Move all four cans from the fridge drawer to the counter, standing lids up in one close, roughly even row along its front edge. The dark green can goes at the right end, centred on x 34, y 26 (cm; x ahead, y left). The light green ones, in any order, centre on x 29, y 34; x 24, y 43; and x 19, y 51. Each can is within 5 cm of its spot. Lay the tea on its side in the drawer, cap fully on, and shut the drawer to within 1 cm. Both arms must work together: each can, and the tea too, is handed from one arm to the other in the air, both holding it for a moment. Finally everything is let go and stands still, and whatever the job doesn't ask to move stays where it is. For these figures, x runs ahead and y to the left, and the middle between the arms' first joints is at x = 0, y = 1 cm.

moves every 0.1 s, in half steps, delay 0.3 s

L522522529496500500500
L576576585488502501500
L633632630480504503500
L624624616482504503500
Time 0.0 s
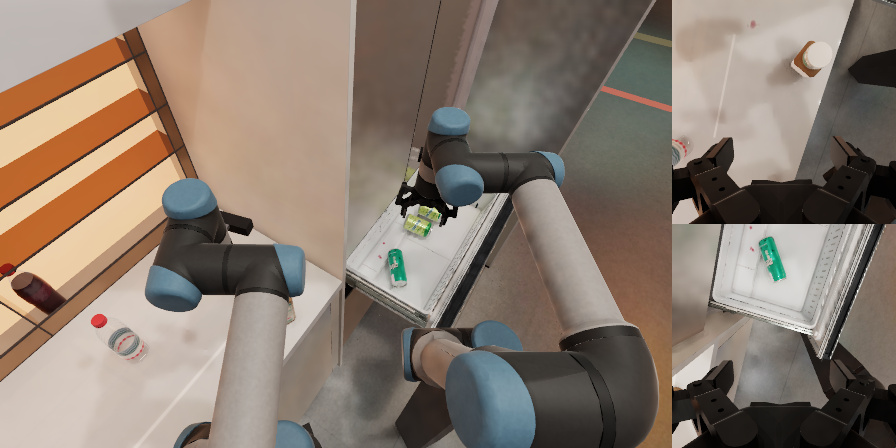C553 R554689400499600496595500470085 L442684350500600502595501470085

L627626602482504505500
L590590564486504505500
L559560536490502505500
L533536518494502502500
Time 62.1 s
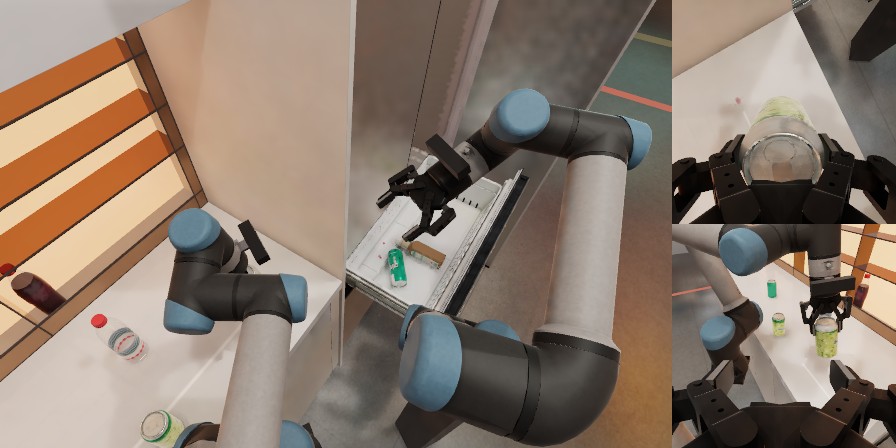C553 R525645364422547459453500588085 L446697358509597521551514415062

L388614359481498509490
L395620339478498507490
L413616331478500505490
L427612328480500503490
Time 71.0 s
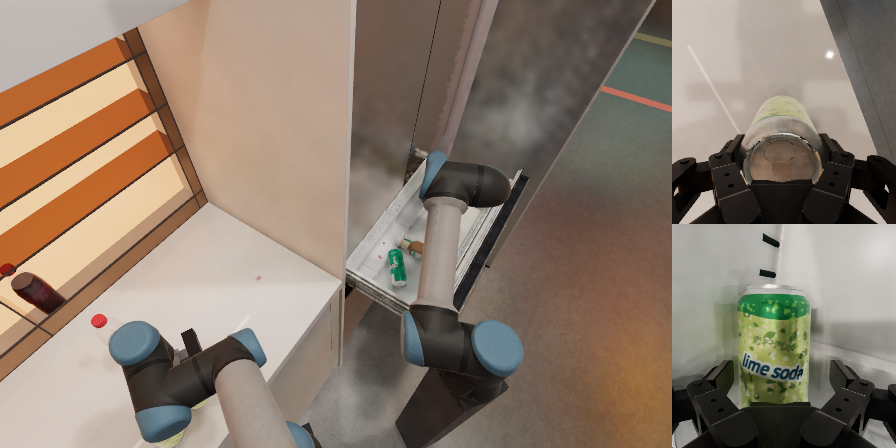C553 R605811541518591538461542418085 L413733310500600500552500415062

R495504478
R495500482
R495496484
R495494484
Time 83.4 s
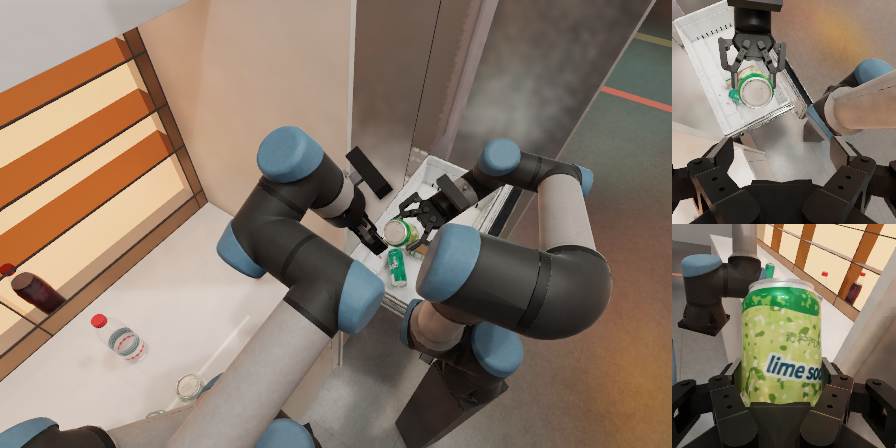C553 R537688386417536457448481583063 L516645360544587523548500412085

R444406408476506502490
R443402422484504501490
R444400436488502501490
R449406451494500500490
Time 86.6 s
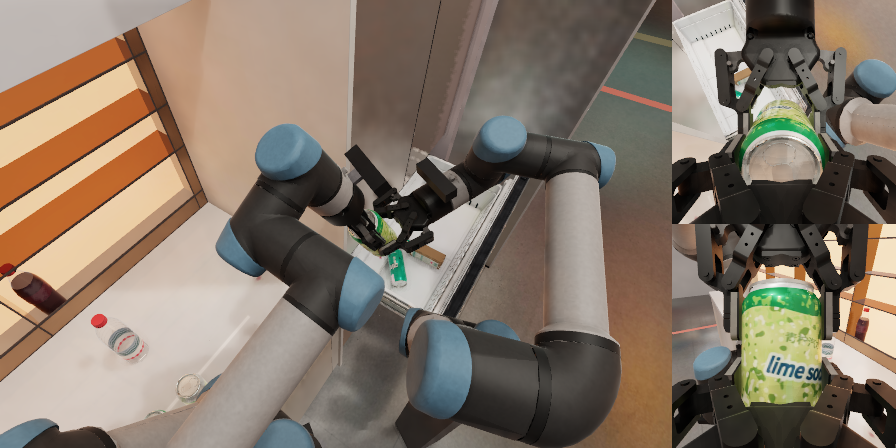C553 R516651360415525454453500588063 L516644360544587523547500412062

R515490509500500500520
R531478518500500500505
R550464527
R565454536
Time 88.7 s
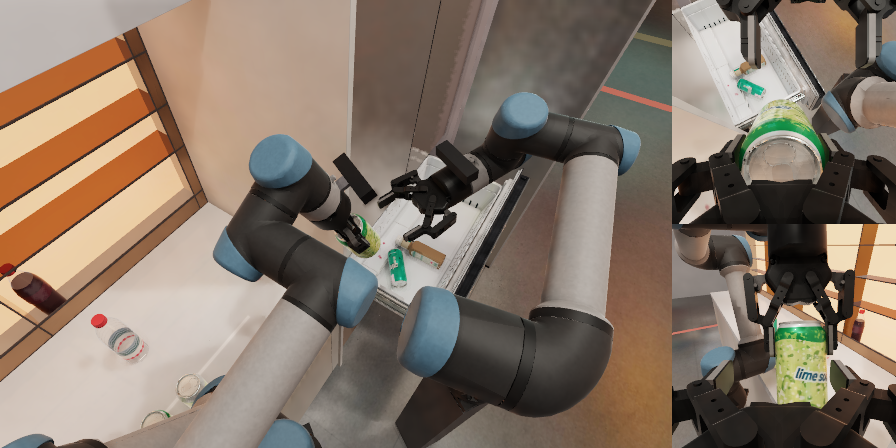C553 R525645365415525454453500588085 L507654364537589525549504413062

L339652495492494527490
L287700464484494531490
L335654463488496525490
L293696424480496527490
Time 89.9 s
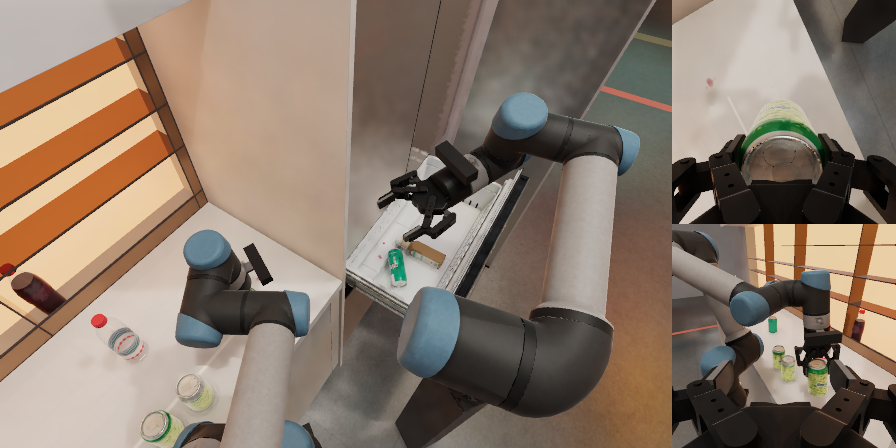C553 R525645365415525454453500588085 L444714352505599512552508415062

L453566419488500503490
L470542448492500503490
L484522471
L493512484
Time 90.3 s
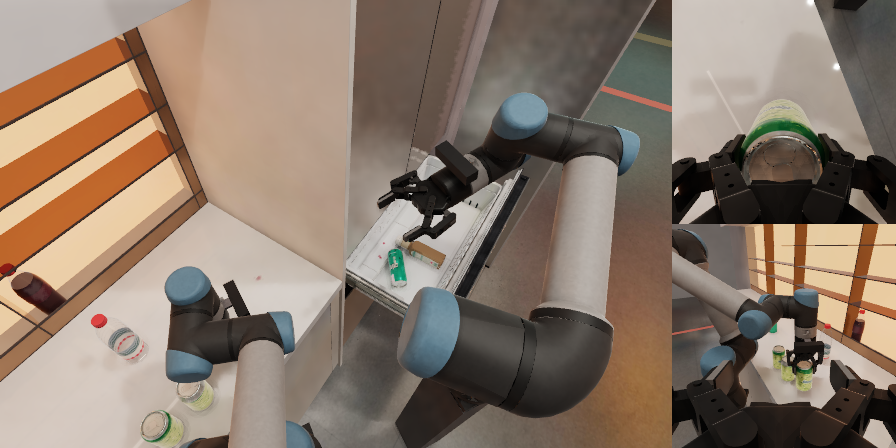C553 R525645365415525454453500588085 L431730336501600503552502415062

L497506492
L500504496
hold
hold
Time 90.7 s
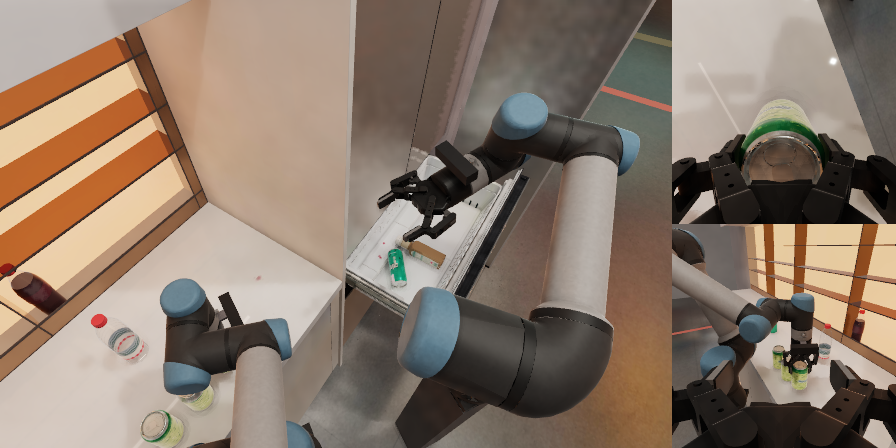C553 R525645365415525454453500588085 L428733332500600500552501415062

R502502502
R504508506502498498500
R511518513504496498500
R518532523508492495500
R524546532512490495500
R531562544514486493500
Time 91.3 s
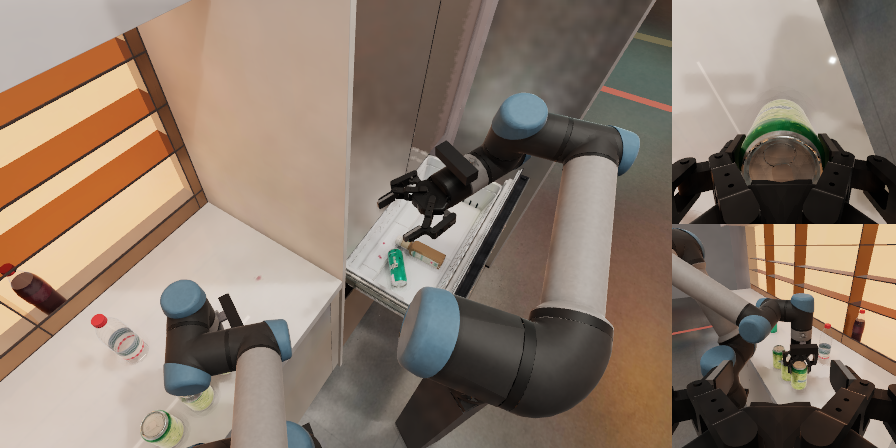C553 R525645365415525454453500588085 L428734331500600500552500415062

R538578554518482493500
R542594563519480491500
R547608573523476488500
R551622581525474488500
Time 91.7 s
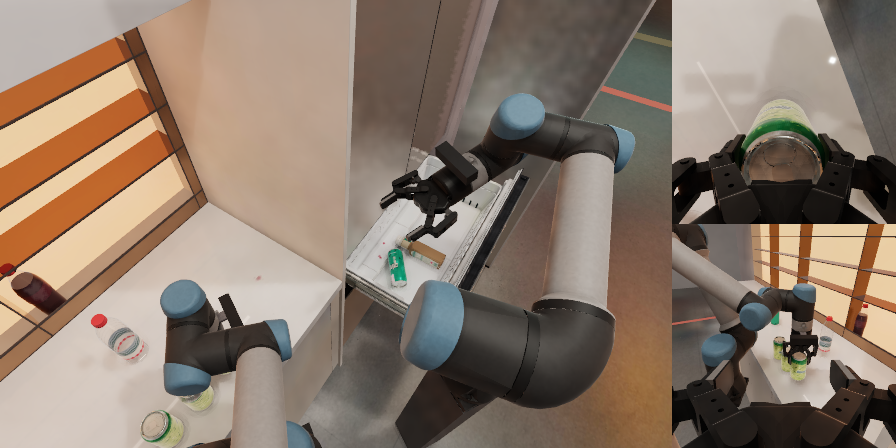C553 R528650368417529452449497586085 L428734331500600500552500415062

R554636589527472486500
R556650596529470486500
R557664602531468484500
R557674606533466484500
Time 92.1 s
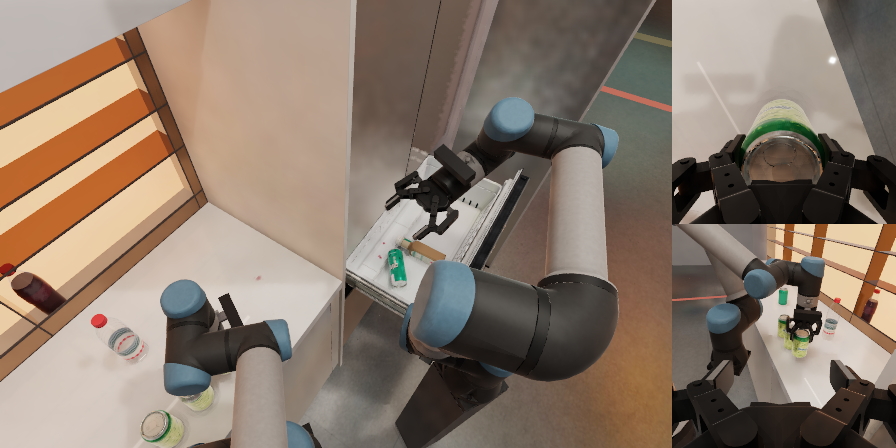C553 R533662376423537448442492581085 L428734331500600500552500415062

R557684610535466482500
R556694615537464482500
R554702617539464479500
R550708617539464479500
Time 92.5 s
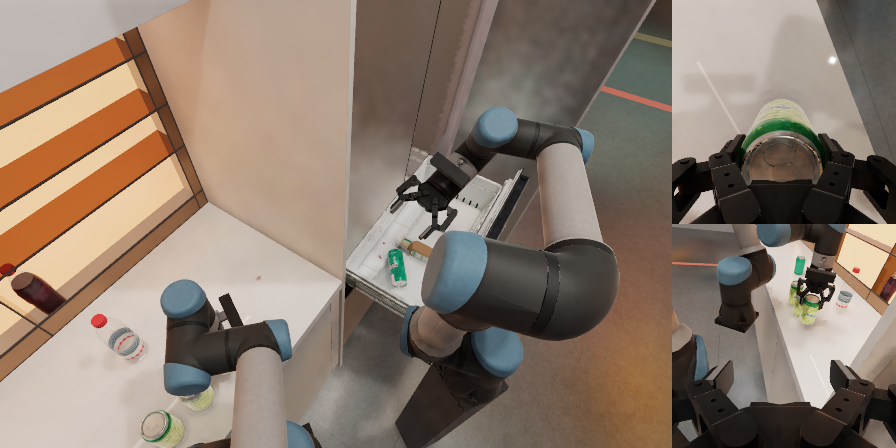C553 R540680388433549445431486571085 L428734331500600500552500414062

R548712617539462477500
R544714615539462477500
R540714614539462477500
R535712610541464477500
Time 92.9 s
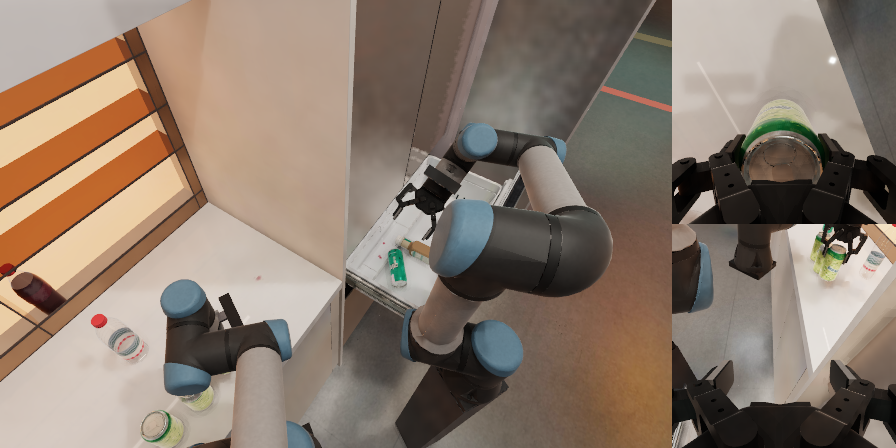C553 R547704402446563445420482558085 L428734331500600500552500415062

R531710606541464477500
R527704600541464477500
R522698595538466475500
R518690589538466475500
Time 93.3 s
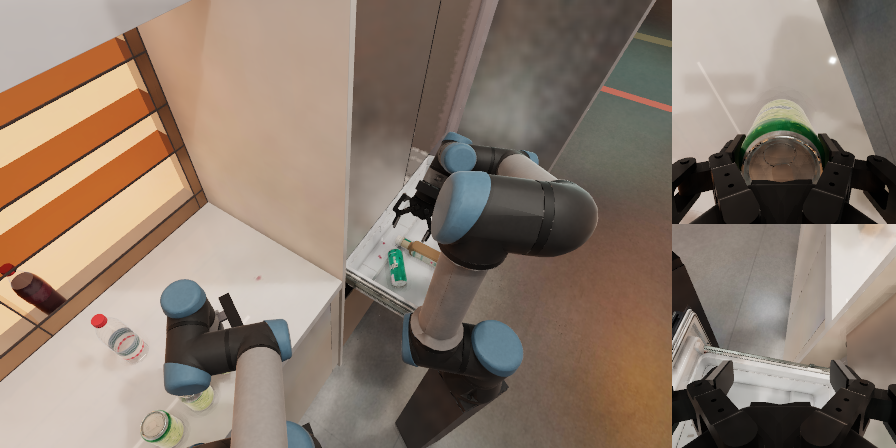C553 R552729416461577449411482541085 L428734331500600500552500415062

R515682581537468478500
R513672573537470478500
R508662566535472478500
R506650560535474480500
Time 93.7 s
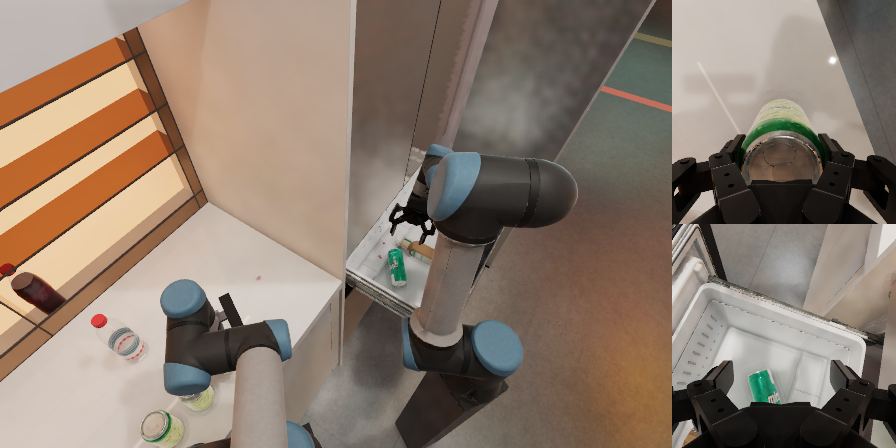C553 R555753428476588459404486525085 L428734331500600500552500415062

R503638552533476480500
R503626544531478482500
R503614538529480482500
R500602530525480484500
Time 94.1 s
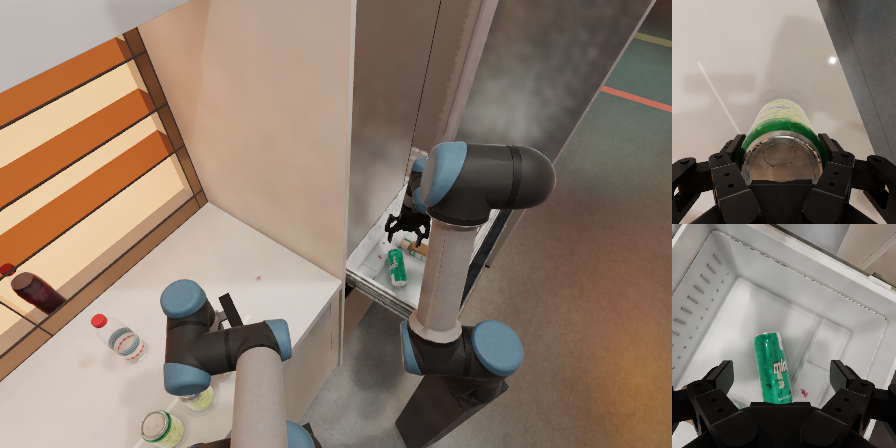C553 R557772437488595470401492512085 L428734331500600500552500415062

R500590526523482484500
R499578520521484487500
R499566514517488489500
R499554510515490491500
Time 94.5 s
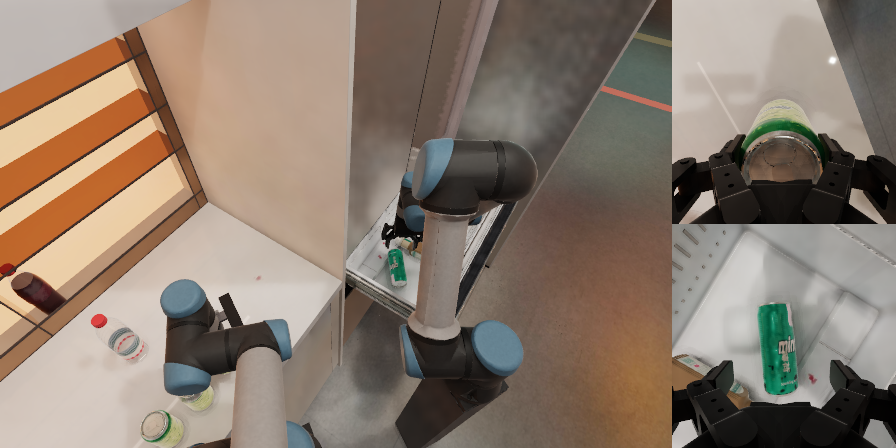C553 R557786443498598482400498503085 L428734331500600500552500415062

R498542506512492493500
R498532502508494495500
R498522500504496496500
R498514498
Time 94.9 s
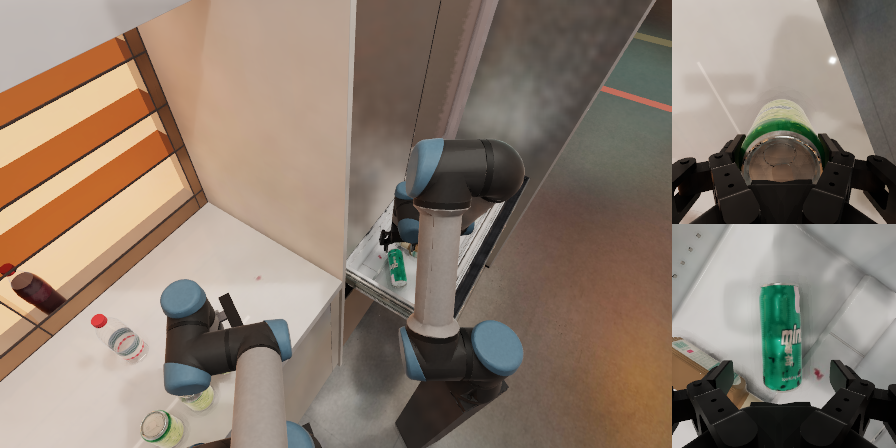C553 R557793445503599490400503498085 L428734331500600500552500415062

R498510496
R498508496
R500506498
R500504498
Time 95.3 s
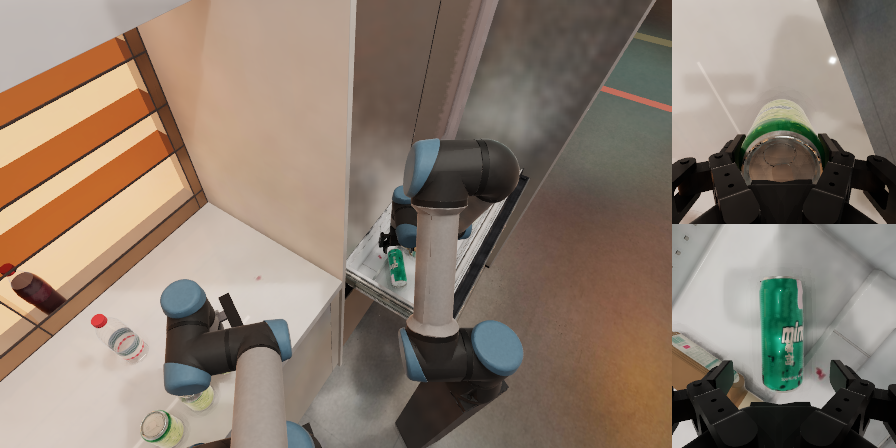C553 R557796446505600493400505496085 L428734331500600500552500415062

hold
hold
hold
hold
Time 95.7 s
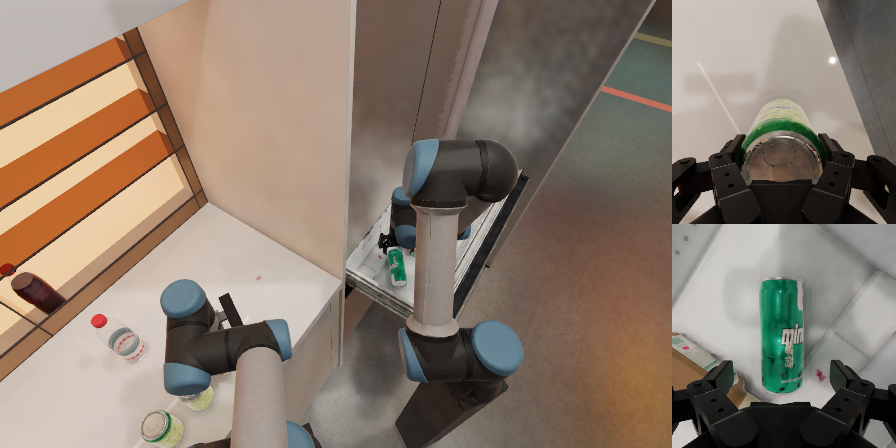C553 R557797445506600493400506496085 L428734331500600500552500415062

hold
R500510500 L500506500
R502522498502500500500 L500512500
R502534498504500498500 L500518500
R502542496 L500524498
R502536496 L500520498
R502538494 L500520498
R504540494502500496500 L500520498
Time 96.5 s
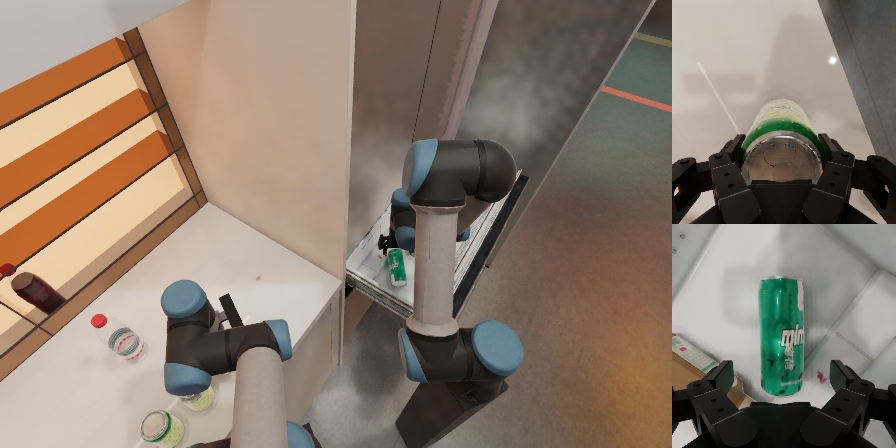C553 R557799445506600493400506496085 L428734331500600500552500415062

R503544492 L500522498
R503548492502500496500 L500522498
R502538494 L500518498
R502540496 L500516498
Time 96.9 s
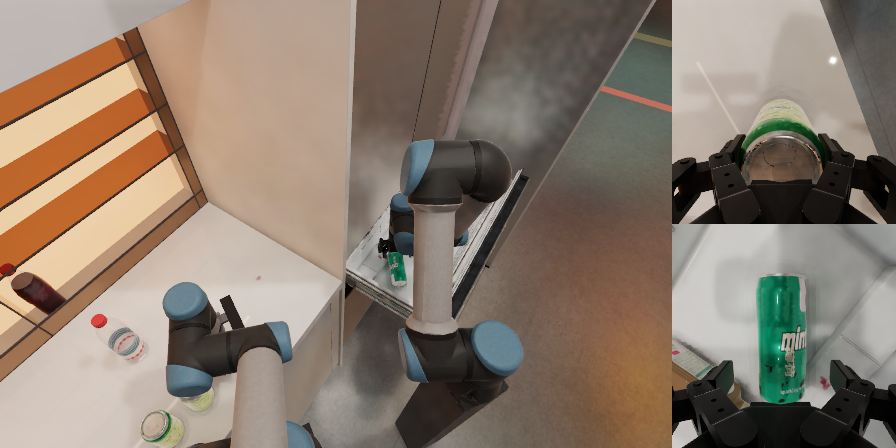C553 R557804445507600494400507496085 L428737331500600500552500415062

R504540498 L500514498
R504544498 L500514498
R504546498 L500514498
R504548500 L500514498
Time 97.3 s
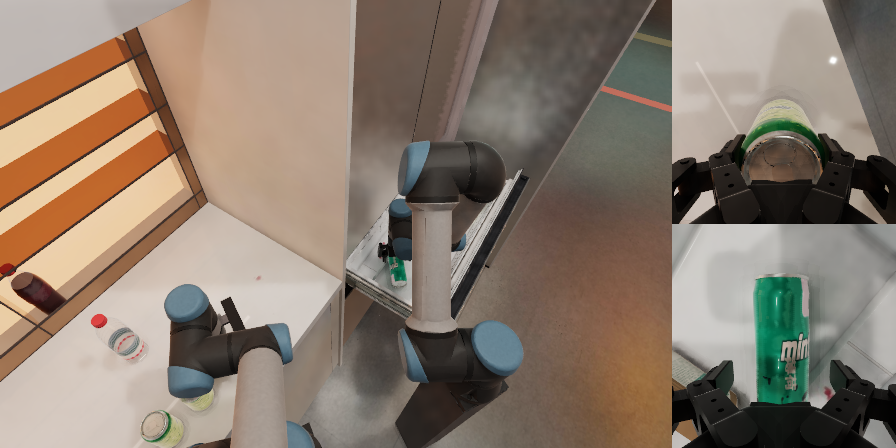C553 R557809444508600495400508496085 L428739331500600500552500415062

R506548500 L500514498
R506548500 L500514498
R506542502 L500512498
R506530502502500500460 L500510498500500500522
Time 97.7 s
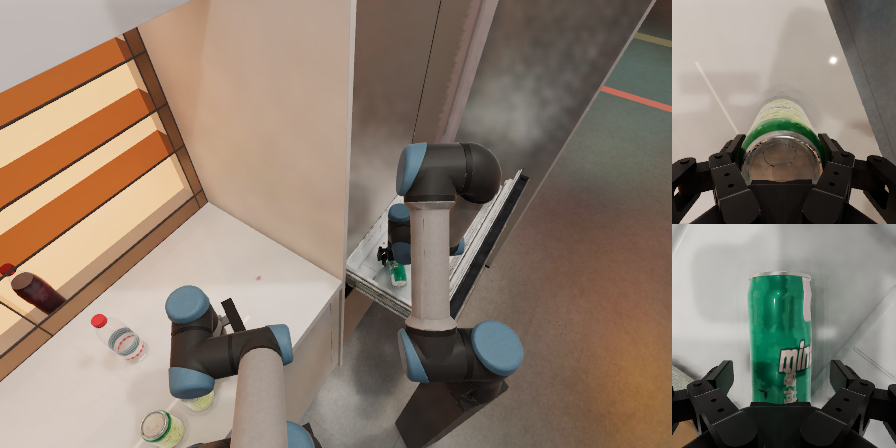C553 R558814443509600495400508496085 L428740331500600500552500415062

R504520502502500500460 L500508498500500500522
R504512502502500500460 L500506498500500500522
R504506502 L500506498500500500522
R502502502500500500460 L500504498500500500522
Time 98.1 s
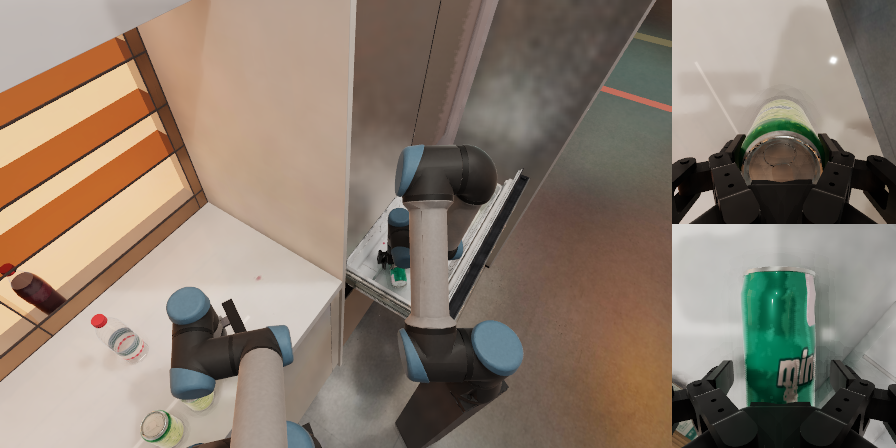C553 R558819443509600495400508496085 L428741331500600500552500415062

R502500502500500500460 L500504498500500500506
R502498502500500500460
R502496502500500500460
R506482500500500500460 L500492498
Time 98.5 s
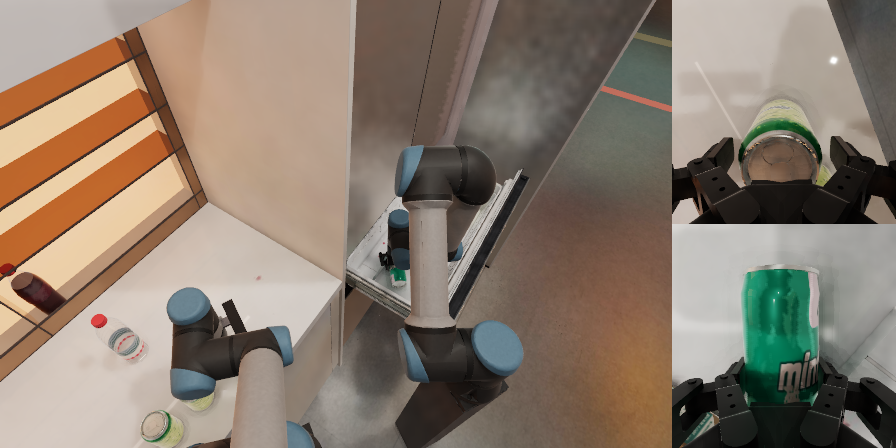C553 R558820443509600496400508495056 L428742331500600500552501415084

R508468495 L500482500
R509436487498504502490 L504462502
R511408479498506504490 L510444503
R501376462495514512490 L529422512
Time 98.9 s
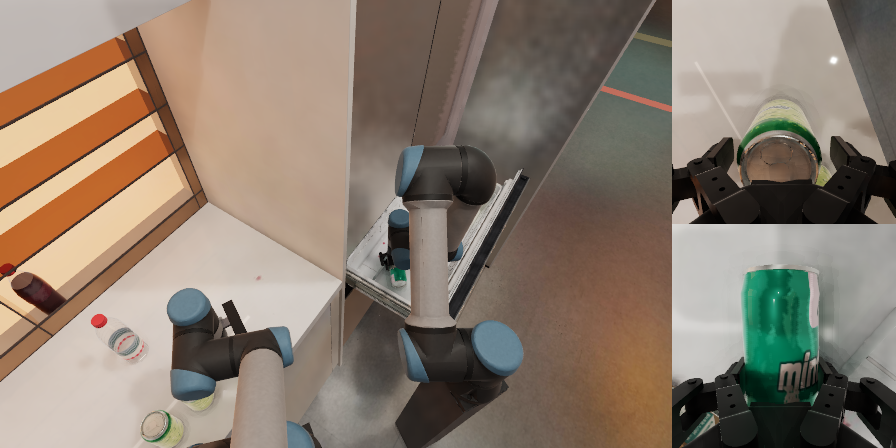C553 R558820443509600496400508495056 L428742331500600500552500415085

R492352444493520516490 L547406519
R479336427488530525490 L570394525
R480370437489526521490 L562414522
R473366430488530525490 L572410525
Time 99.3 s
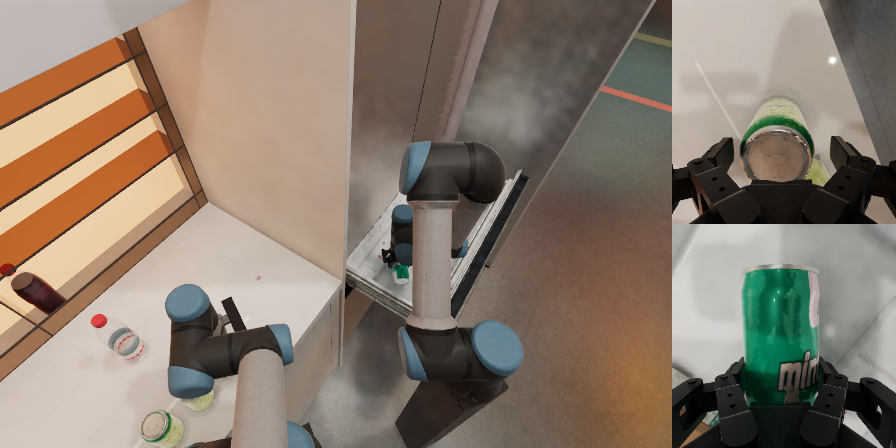C553 R560811441507600494400507498056 L429737331500600500552500415085

R467362424484534527490 L580408527
R462348416482538529490 L592398530
R469378432485532523490 L576418525
R467372426482534525490 L582412527500500498500
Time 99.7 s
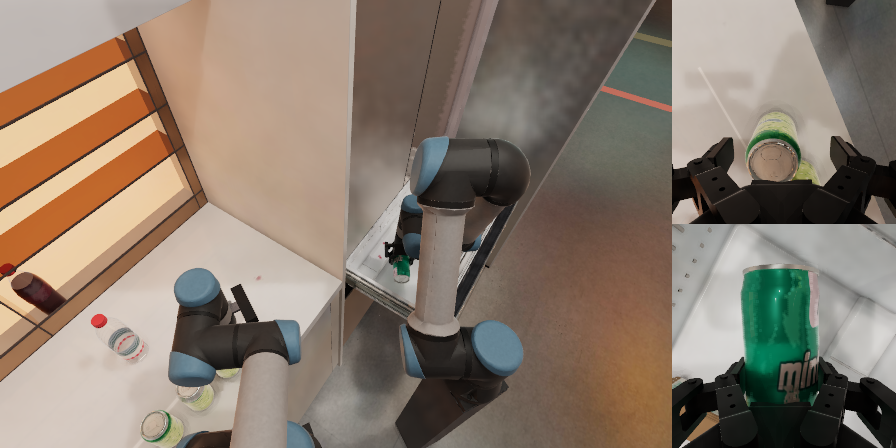C553 R557794433497599489400498509056 L437726334500600500552500415085

R465366422480534525490 L586408526502500496500
R462350414476538528490 L594398532504502494500
R469378430479530523490 L576418525504502494500
R467372426478532524490 L582412527505502492500
